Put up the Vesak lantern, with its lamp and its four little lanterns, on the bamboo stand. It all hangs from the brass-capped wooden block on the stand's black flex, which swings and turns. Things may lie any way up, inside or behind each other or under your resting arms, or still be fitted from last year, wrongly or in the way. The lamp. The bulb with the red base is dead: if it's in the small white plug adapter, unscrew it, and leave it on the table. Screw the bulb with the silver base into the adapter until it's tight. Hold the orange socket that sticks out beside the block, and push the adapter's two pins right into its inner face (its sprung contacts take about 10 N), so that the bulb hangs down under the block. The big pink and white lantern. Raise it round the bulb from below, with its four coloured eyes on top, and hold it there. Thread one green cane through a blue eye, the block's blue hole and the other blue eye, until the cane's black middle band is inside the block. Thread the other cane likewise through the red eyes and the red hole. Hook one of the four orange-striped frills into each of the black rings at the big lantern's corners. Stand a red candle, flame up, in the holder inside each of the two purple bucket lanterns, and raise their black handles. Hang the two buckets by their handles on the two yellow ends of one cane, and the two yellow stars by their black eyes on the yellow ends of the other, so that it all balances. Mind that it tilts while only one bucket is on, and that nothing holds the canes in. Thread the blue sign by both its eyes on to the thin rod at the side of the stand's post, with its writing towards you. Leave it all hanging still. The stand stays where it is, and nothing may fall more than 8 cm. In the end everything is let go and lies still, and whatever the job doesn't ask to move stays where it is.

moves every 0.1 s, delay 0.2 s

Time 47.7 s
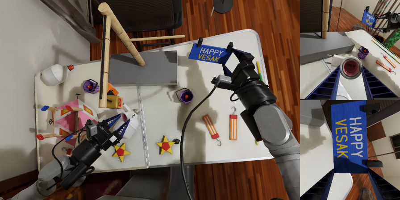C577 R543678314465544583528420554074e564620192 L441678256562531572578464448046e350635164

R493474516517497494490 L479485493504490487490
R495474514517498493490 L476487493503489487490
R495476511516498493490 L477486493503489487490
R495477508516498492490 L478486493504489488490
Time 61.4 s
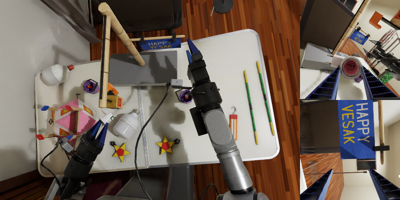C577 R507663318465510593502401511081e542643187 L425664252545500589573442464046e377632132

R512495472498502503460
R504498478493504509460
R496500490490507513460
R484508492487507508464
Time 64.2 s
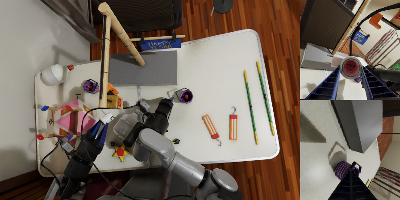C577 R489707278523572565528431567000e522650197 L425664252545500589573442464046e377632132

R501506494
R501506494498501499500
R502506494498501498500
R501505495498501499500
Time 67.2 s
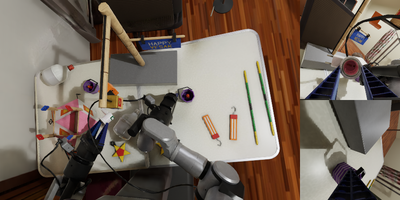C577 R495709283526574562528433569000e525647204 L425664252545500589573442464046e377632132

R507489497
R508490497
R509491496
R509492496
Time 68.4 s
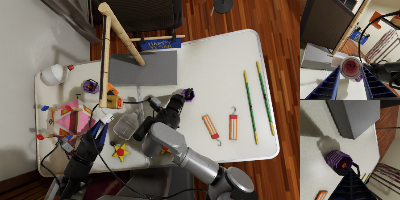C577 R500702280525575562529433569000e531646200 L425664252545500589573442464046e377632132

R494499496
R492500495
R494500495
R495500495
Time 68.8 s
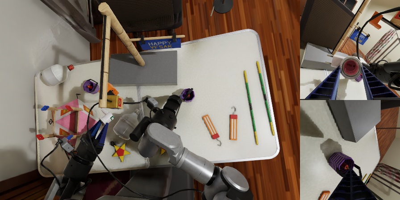C577 R498702279526574562528433569000e528648200 L425664252545500589573442464046e377632132

R494500495e492505493
R494500495e491505492
R495500496
R497499499
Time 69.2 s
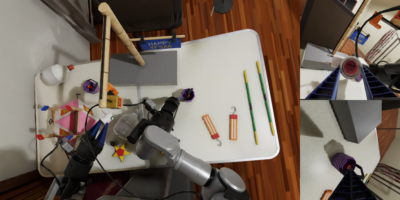C577 R496702277526574561528433569000e526648198 L425664252545500589573442464046e377632132

hold
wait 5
R491503497502500507540
R481506495503499515540
R478507493503498519540
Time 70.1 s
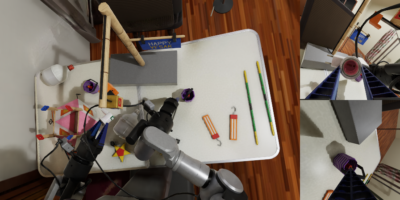C577 R494702277523575563531433568010e527649196 L425664252545500589573442464046e377632132

R479507493502499519525
R478506491501499519512
R478505490500499520500
R479505488499500520500
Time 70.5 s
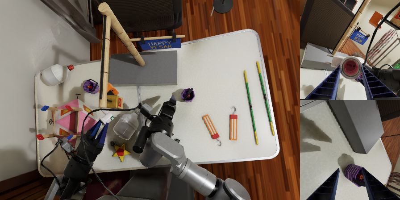C577 R483706274497575566549443566055e531649188 L425664252545500589573442464046e377632132

R480504487498501519500
R479503486497500519500
R480502487497500519500
R482501487495501518500
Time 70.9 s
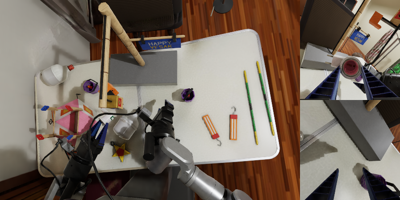C577 R474707269479573564561459567055e535648182 L425664252545500589573442464046e377632132

R483501485493502518500
R484498486493502518500e506497490
R485498486492502517500
R486496488491503516500
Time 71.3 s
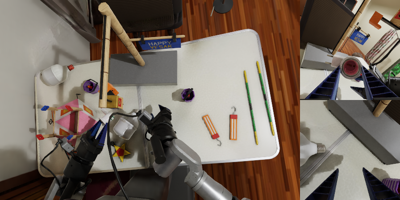C577 R465707263458570558571486569055e539646178 L425664252545500589573442464046e377632132

R486496488490504516500
R487494488489504515500
R489494489488504514500
R489491491488504514500
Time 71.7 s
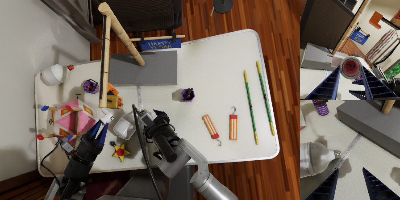C577 R460705258447567551575510566055e541644177 L425664252545500589573442464046e377632132

R489490492488505514500
R490489493487505513500
R491488494487505512500
R492487495487506512500
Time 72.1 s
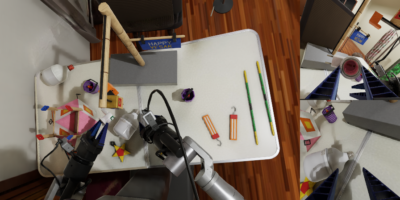C577 R454701253436564543574537556055e544643178 L425664252545500589573442464045e377632132

R492487494486506512500
R492485496486506512500
R492485497486507511500
R493485497486507510500
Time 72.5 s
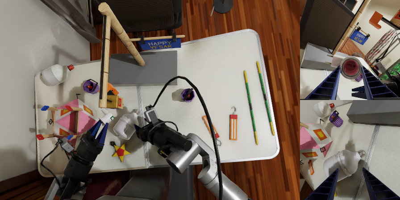C577 R450695250427558536568562538055e545642180 L425664252545500589573442464045e377632132

R492484496486507511500
R492483497486507511500
R492483497486507511500
R492482499486507511500
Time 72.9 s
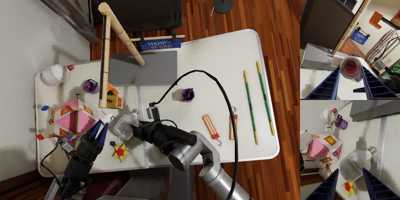C577 R447689249422554532561577519055e545642180 L425664252545500589573442464045e377632132

R493482499486508511500
R493482500486508511500
R493482499486508511500
R494482501486508511500
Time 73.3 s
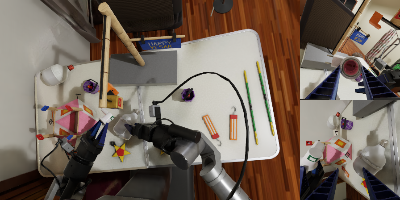C577 R443681248417546531546588494055e543643178 L425664252545500589573442464045e377632132

R494481501486508511500
R494481502487508511500
R494481502487508512500
R495481504486508512500
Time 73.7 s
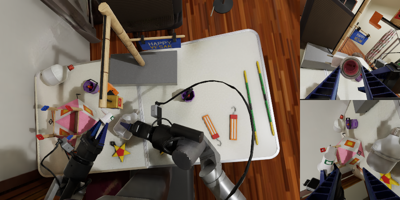C577 R441673249413538532529591472055e541644176 L425664252545500589573442464045e377632132

R496481505486508511500
R496481506487508511500
R496481506487508511500
R498489503492505507500
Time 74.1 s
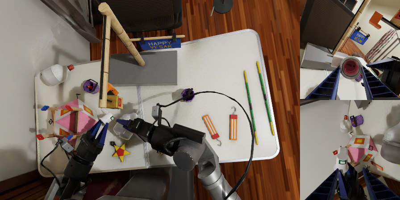C577 R439666250412531535512588454055e539645173 L425664252545500589573442464045e377632132

R500496501498502502500e495502495
hold
hold
hold
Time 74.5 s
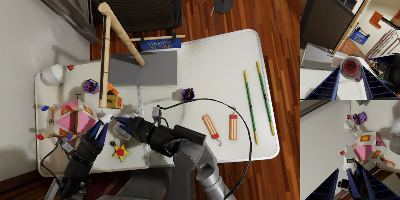C577 R439664251412528537505585448055e536646172 L425664252545500589573442464045e377632132

hold
R489504504
R480507508
R484505506
R488505505
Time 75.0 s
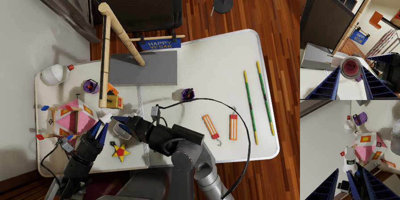C577 R434665253412528538505585448055e534648173 L425664252545500589573442464045e377632132

R487506506
R489504504
R491503503
R491504503
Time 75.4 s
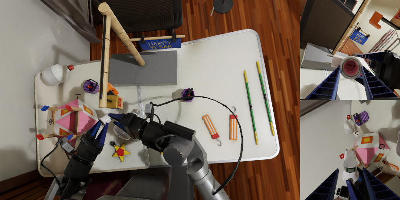C577 R430666255412528538505585448055e530650176 L425664252545500589573442464045e377632132

R491504503
R495503502
R495502502
R494502502
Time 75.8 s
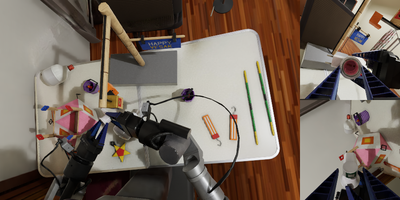C577 R428667256412528537505585448055e528650178 L425664252545500589573442464045e377632132

R494502502
R494502502
R494503502
R496502501
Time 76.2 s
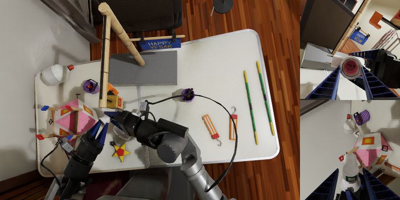C577 R426668257412528538505585448055e527651179 L425664252545500589573442464045e377632132

R498502501500501500460e505499504
R499501501501501500460e505498503
R499501499501499500460
R499500499500499500468
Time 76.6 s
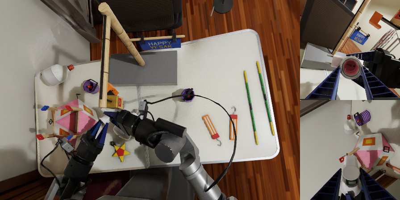C577 R425668257412528539504585448033e527651179 L425664252545500589573442464046e377632132

R499500499500500500468
R499500499500500500468
hold
hold
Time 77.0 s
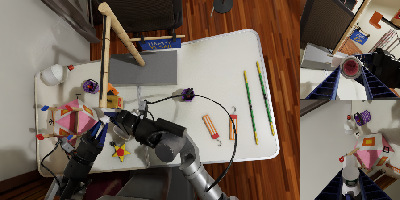C577 R425668257412528539504585448033e527651180 L425664252545500589573442464046e377632132

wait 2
L500500500500500500519
L500500500500500500519
L500500500500500500516
hold
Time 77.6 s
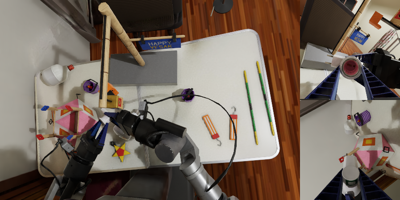C577 R425668257412528538504585448033e527651180 L425664252545500589573442464061e377632132

hold
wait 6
L497500493
L494500487
L490501480
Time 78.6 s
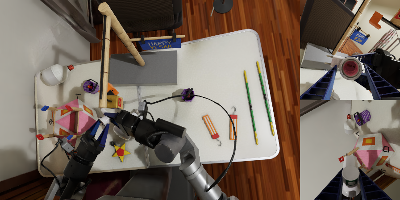C577 R425668257412528538504585448033e527651180 L425664251545500589572442463063e377630131

L488501476
R512498504505505498490 L491514478498501505540
R524495508510510497490 L495526483497502509540
R530492508512513497490 L499532486497503511527
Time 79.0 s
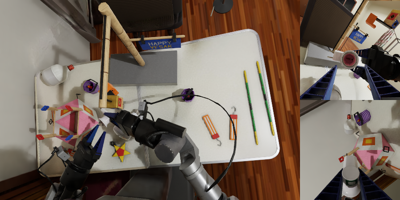C577 R426668258413527541504587451033e528650177 L421666243546502589574443463076e377626127

R532491509512513497490 L500534488497504511507
R532490508513513496490 L501534489498504511500
R533490508514513496490 L502533489498504511500
R533487507514512496490 L502533489497504511500
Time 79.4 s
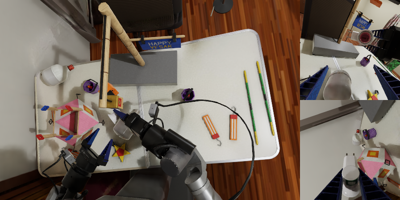C577 R439664262424522561502594467033e531648166 L421679238549512586580455461102e376625127

R533487507514511496490 L502533490497504511500
R519492504508506497490 L501519494499502506500
R518493502508504497490 L501518493499502506500
R527485505513506497490 L501524492498503509500
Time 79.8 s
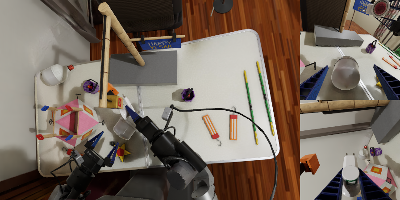C577 R451660265435514574504599484033e537643159 L421690234551521584584465458102e376627129

R520491503510504497490 L501521494498502507500
R518492502510500498490 L502518494499502505500
R526489505514498499490 L502522493499503507500
R523494504512498497490e537466543 L502518494499502506500
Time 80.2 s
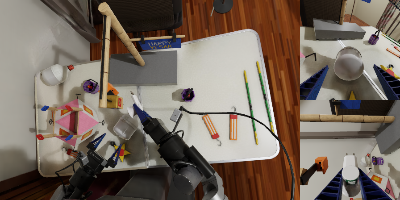C577 R460654267440503580506600500033e549635165 L421698231551528582586473456102e376628129

R522496504512496498490e520475530 L502514496499501504500
R528495506513494500490 L502513496499501504500e497503503
R523499506510495498490 L501510497499501503500e496502503
R519501505509495499490 L501504498
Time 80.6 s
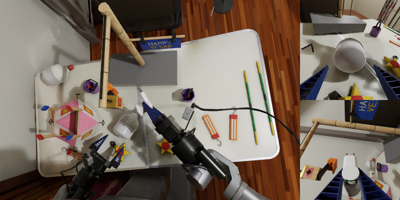C577 R472650270435488575507597522033e564622182 L422705229550533580586480454102e377629130

R520499505510495501490
R522502507509496499490
R515502504506496500490
R512502504505497500490
